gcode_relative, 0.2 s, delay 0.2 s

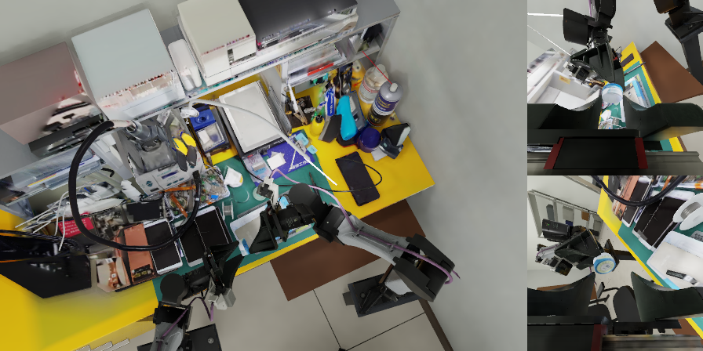R 207 32 166, 3 95 -32, 40 -30 -86, 73. L 195 82 178, 16 -99 -1, -69 -11 -72, 41. Camera 22 52 1463, 26 -7 -96, -27 -96 -1

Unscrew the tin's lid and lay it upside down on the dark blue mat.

T1 G91 G1 X-14.0 Y-14.1 Z-6.1 A-2.3 B0.0 C4.0 S73.7
T2 G91 G1 X-12.3 Y-14.2 Z-8.0 A1.6 B-5.7 C-5.0 S0.0
